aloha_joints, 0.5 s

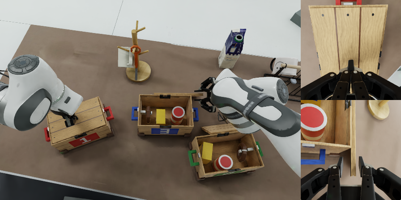R joints 3 10 20 -125 54 156 -130, 586 -114 111, 28 55 -79, 89 15 42, 34. L joints -13 -27 0 -149 -1 123 50, 384 345 143, 0 -1 -100, -86 -52 0, 0. Camera 147 0 880, 44 9 -89, 19 -98 -1
[-0.230, -0.477, -0.001, -2.603, -0.017, 2.141, 0.868, 0.00, 0.045, 0.179, 0.356, -2.176, 0.950, 2.722, -2.262, 0.39]

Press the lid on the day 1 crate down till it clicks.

[-0.229, -0.446, -0.006, -2.595, -0.008, 2.155, 0.865, 0.00, 0.041, 0.201, 0.365, -2.160, 0.973, 2.737, -2.288, 0.39]
